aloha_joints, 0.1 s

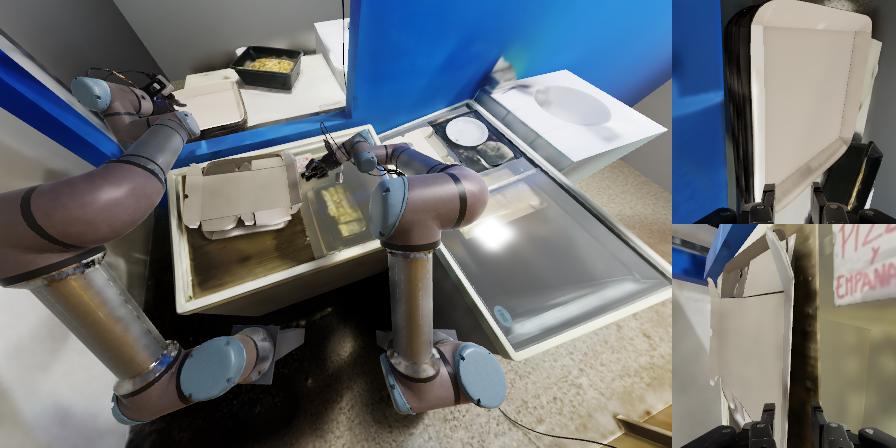R joints 99 -39 69 -107 -29 159, 674 169 93, -25 85 -47, 25 -41 -87, 30. L joints 109 -47 62 -155 -108 87, 857 654 286, 79 -6 -61, 61 27 75, 30. Camera 99 15 749, 46 2 -89, 2 -100 -1
[1.906, -0.819, 1.089, -2.706, -1.886, 1.522, 0.34, 1.728, -0.683, 1.201, -1.870, -0.506, 2.775, 0.34]

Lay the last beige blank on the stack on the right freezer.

[1.906, -0.819, 1.089, -2.706, -1.886, 1.522, 0.34, 1.741, -0.660, 1.214, -1.921, -0.455, 2.796, 0.34]
